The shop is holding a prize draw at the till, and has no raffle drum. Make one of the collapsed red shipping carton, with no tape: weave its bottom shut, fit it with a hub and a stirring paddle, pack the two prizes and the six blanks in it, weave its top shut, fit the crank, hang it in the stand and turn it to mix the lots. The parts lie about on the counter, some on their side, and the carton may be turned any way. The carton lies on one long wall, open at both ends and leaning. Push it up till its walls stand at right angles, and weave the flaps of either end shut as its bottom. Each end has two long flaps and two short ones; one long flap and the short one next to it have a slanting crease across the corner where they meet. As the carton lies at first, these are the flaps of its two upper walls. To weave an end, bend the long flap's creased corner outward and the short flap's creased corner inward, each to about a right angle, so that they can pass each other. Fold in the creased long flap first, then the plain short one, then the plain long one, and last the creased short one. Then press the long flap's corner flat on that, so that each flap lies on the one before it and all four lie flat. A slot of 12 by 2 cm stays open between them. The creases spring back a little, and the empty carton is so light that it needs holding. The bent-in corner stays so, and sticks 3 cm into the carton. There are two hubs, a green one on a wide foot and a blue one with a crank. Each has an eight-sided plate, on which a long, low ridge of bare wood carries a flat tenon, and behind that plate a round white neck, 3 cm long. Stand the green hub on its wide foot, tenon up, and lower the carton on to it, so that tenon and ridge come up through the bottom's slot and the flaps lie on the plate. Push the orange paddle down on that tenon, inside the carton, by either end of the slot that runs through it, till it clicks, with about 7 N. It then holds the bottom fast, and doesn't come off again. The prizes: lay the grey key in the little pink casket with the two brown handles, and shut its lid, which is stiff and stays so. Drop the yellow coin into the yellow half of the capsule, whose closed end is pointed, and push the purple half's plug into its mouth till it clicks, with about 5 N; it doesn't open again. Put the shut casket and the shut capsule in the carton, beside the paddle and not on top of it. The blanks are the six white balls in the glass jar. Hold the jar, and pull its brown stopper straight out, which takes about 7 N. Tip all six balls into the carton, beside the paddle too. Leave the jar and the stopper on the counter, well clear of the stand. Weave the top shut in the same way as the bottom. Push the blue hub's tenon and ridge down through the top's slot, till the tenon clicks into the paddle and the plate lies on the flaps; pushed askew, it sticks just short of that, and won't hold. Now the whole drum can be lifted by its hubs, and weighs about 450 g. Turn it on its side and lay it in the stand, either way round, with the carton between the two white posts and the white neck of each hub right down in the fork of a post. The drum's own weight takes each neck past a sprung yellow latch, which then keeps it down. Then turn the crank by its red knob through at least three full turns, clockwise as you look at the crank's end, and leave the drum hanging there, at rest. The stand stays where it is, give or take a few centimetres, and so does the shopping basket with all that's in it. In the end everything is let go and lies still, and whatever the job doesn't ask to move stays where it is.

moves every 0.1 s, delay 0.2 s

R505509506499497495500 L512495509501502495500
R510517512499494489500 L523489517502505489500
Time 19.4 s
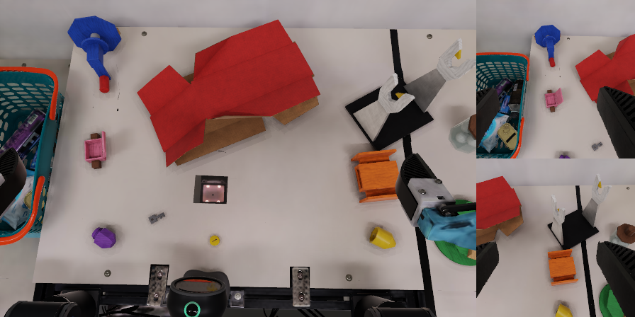C574 R563596274501564577600500498093 L419594276504560580600497497094

R512521516499492486500 L528485522503506486500
R518524518498492485491 L533480525504507484500
R524527518498494485491 L536479525505507484500
R526528517497494485494 L534479524504507484500
R528529514497496487493 L535480522503506484494
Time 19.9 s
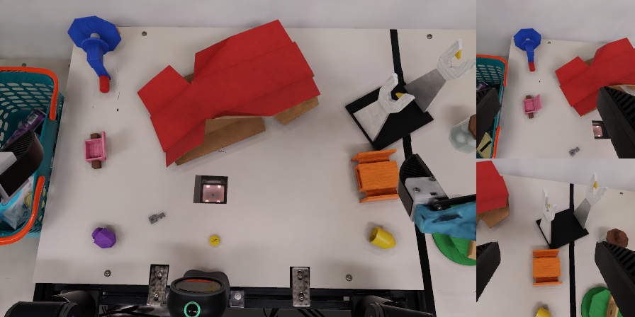C574 R568604277506566575599486505088 L428592282517559579598483491094

R531528510496498489494 L536480520502506484494
R534529508496499490500 L536481520502505483500
R525520506497499493500 L526485514502504487500
R525520502497501494494 L526485513501504487500
R528521498496503495494 L530484513500504486500
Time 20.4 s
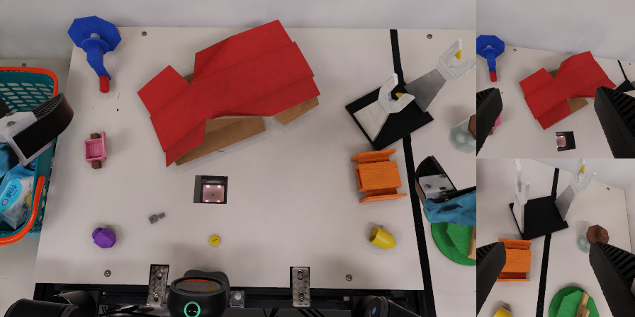C574 R579616281514569571595470510079 L441587290535553577592464483088

R534526495495504495500 L535483514499505484500
R526520497496502497500 L527486511500503487500
R525520493497504499494 L527486510499503488495
R527522489496506500494 L530487511498503487495
R531527485495508501500 L534484511498504484500
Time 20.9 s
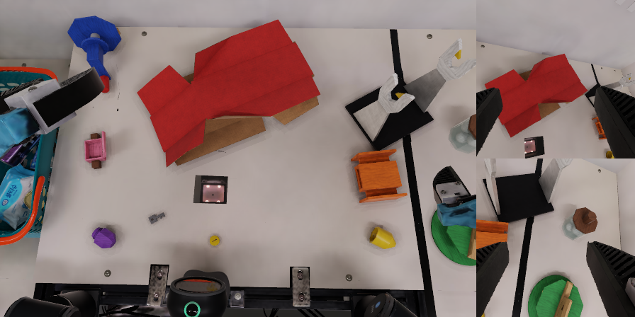C574 R590624279521572566593465509072 L451585295547549573584450480087

R523521489496505501500 L526486509499503487500
R522520486497507503494 L528487508498503487500
R523521482497509505494 L532487508497504486500
R525525477496511507500 L536487509495504484500
R521526474496513510494 L541487509493504482495
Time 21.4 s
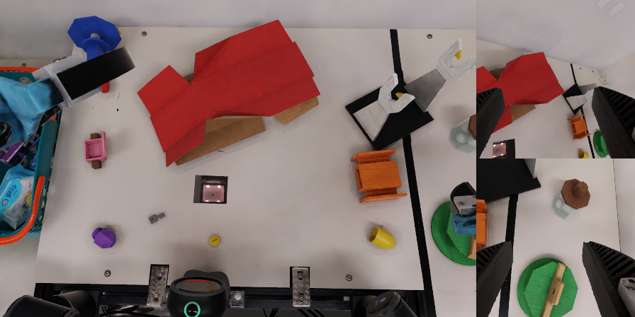C574 R600632272526576559594466501064 L462582298557545569574436480084

R517527471496514512494 L544487509492504481495
R511521477498511511500 L536488507493503484500
R507519478499511513495 L537490506492503484500
R505517478500512514500 L541491505490503484500
R502514482500510513500 L535491504492502486500
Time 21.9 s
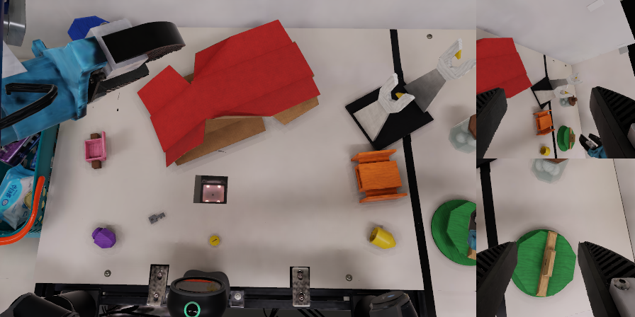C574 R609641262528582551596477484056 L477581302569540561559420486079

R499512483501511514500 L536493503490502486494
R498512482502512515500 L539494503488502485494
R498509485502510513500 L533494502490502487500
R498505492502506508500 L535497502489502486500
R498502499501503505500 L539499501487501486500
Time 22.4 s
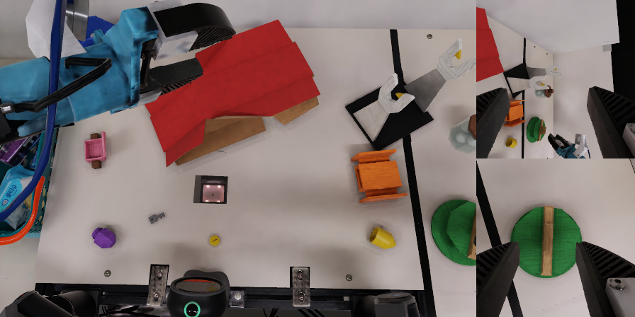C574 R610647253522586546595493468053 L492582303577537552544410498074

R498501501501501503500 L533497500489501488500
R499501502501501503500 L534500500487501488495
R499501501 L536502500486501488495
R499501501 L531500499489501489500
L532503498487500490500
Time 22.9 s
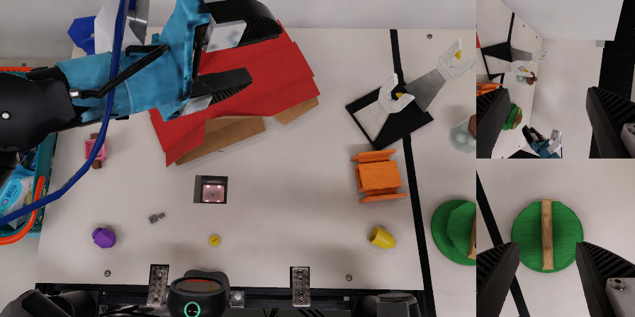C574 R611647252520586546593497464053 L506585303583534544531406514071

L535506498485500489500
L529504498487500491500
L531508498486500491494
L533510497484499491494
L527506497487499492500
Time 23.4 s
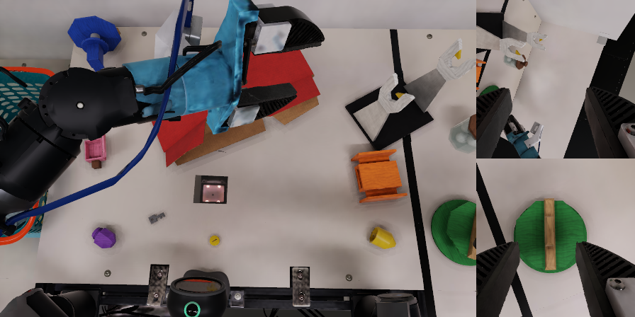C574 R610648252519587547593499464053 L519591303587533537521408533068

L528510496485499493500
L530513496483499493500
L525510497486499493500
L526515496484498494494
L527518496483497494494
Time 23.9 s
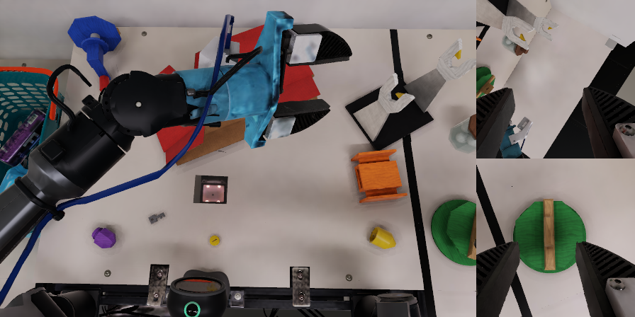C574 R610648252519586547593499464053 L530598301589535531514416553064

L523515496486498495500
L523519495484498496500
L523522495483497496500
L520517496485497496500
L520521495484497497493
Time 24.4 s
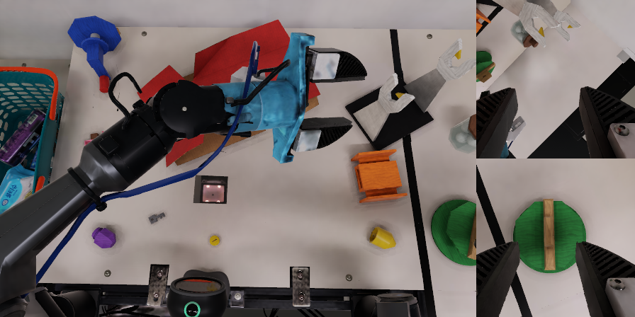C574 R610648252519586547593499464053 L539609300589537526509430571058

L519525495483497497493
L516519496485497497500
L516524496484496498500
L515528496483496499500
L513524496485496499500
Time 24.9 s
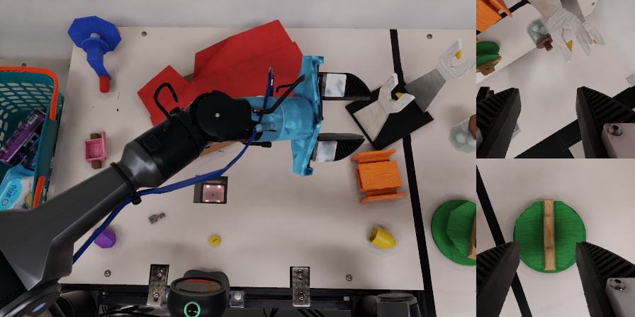C574 R610648252519586547593499464053 L545620298589541521505448585052

L511527496484496500493
L510531496483495500493
L508526497485496500500
L506529496484495501500
L504530496484495501500
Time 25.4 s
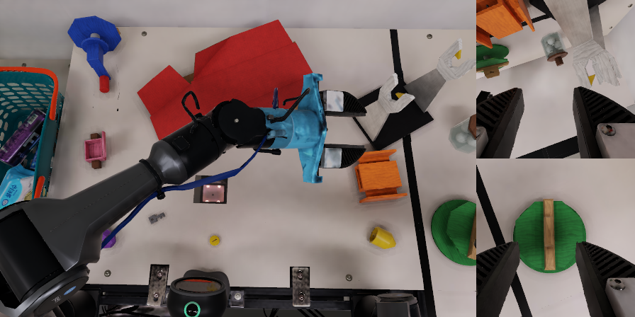C574 R610648252519586547593499464053 L549634297587547516500467595046

L503530495484496501500
L503521495489497501500
L501517496491498501493
L500514497491498500493
L500514497492498500500
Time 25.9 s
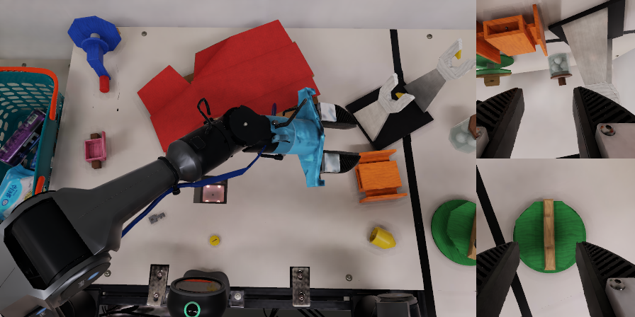C574 R610648252519586547593499464053 L550645297584552513494484599044

L499514497492498501500
L499511497493498501500
L499509497493499500500
L498509497494499500500
L498510496494500501500
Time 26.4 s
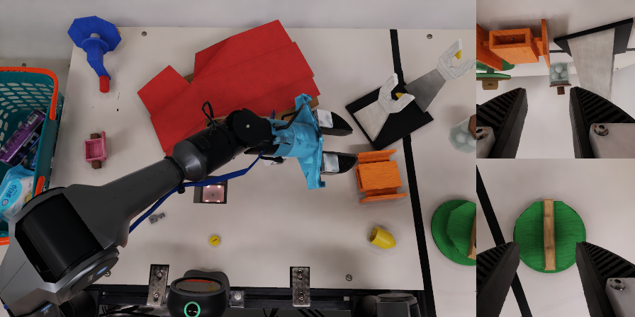C574 R610648252519586547593499464053 L550650297583554512491492599039

L499509496494499500500
L499505496495500500500
L500502496
L500500497
L500499497
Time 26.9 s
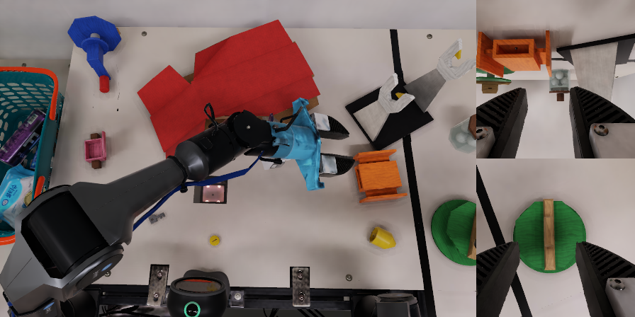C574 R610648252519586547593499464053 L550654296583556510490497599039

L500499497
L500499497
L500499497
L500499498
hold
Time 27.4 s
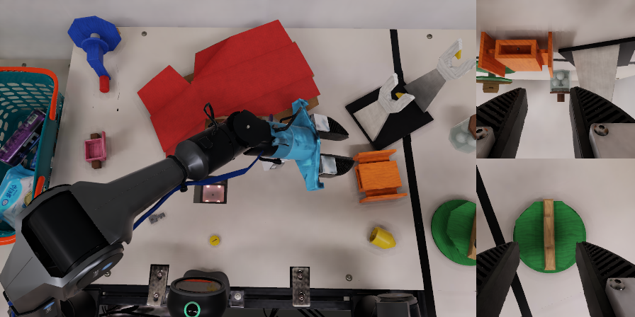C574 R610648252519586547593499464053 L550654296583556509490499599039

hold
hold
R502512507500499500486 L512508502500500500489
R505525515500499501486 L524517503499500499489
R506529516499499502492 L527520504499500499494
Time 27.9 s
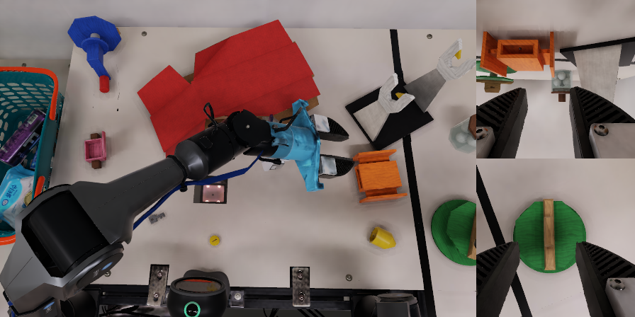C574 R610648252519586547593499464050 L550654296583556508490499600037

R505529515499500501495 L528519501
R505527513 L528515501
R503523511 L525510503
R503521509 L522507503
R501514506 L514504503
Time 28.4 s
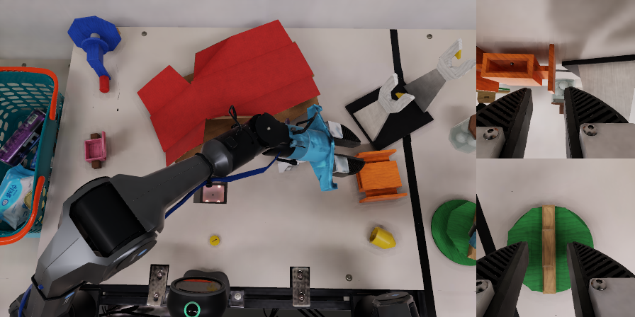C574 R613658258516587546594501465036 L559663296583555506492502600029

R500508503 L508501503
R499505500 L504499502
R498504500 L503498502
R497504499499499500465 L503498502502499500472
R497504499499500500465 L503498502502499500472
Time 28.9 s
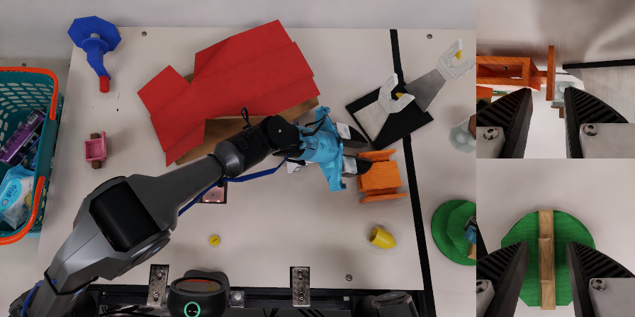C574 R614661260517587547593501464035 L563665297583555506491502600029

R498503499499500500480 L503499501502499500485
R498503499499500500489
R498503499500500500489
R498502499500500500489
R498485499 L499482499
